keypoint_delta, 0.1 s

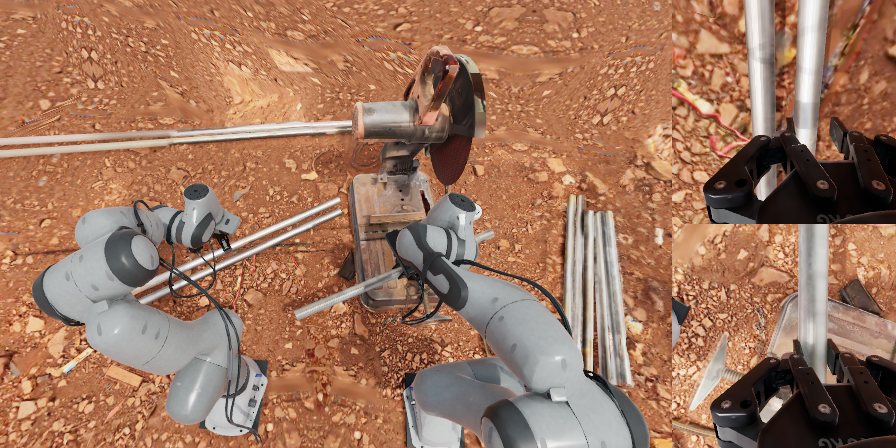R 211 1020 404, -27 96 -12, -40 0 92, 28. L -374 1200 576, 0 100 0, -48 0 88, 41. Camera 1249, 2 87 48, 100 -2 0

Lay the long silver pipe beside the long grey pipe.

R467500508487500525510500474 L479479483503501496499500504
